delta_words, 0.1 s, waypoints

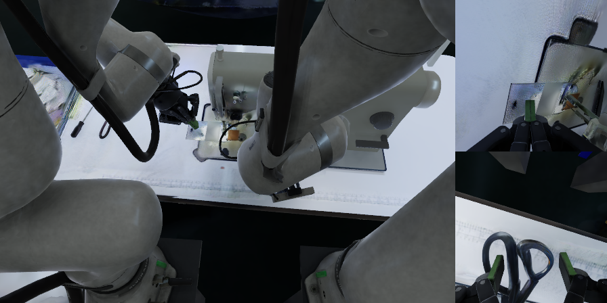R 97 712 321, 5 99 -11, -97 2 -24, 73. L -111 698 505, 45 89 -2, 88 -44 17, 0. Camera 723, -2 86 51, 100 3 0

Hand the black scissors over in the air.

R left 1 away 1 ccw 1 close 53 L tipaway 0
